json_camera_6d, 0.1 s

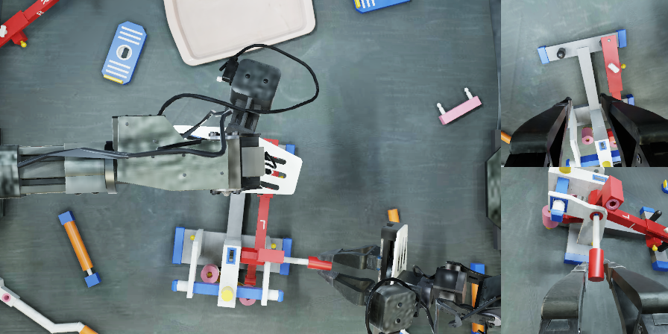R 106 138 780, -88 -12 46, 4 -98 -19, 15. L -22 -2 721, 2 -3 100, 97 25 -1, 30. Camera 871, 2 -3 -100
{"right": {"position": [0.106, 0.138, 0.780], "rotation": [-0.471, 0.147, -0.870, 0.036, -0.982, -0.186], "gripper": 0.015}, "left": {"position": [-0.022, -0.002, 0.721], "rotation": [0.254, -0.967, -0.030, 0.967, 0.255, -0.013], "gripper": 0.030}}

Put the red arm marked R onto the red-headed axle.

{"right": {"position": [0.106, 0.138, 0.780], "rotation": [-0.471, 0.146, -0.870, 0.037, -0.982, -0.185], "gripper": 0.000}, "left": {"position": [-0.041, -0.031, 0.722], "rotation": [0.281, -0.959, -0.020, 0.960, 0.281, -0.009], "gripper": 0.030}}
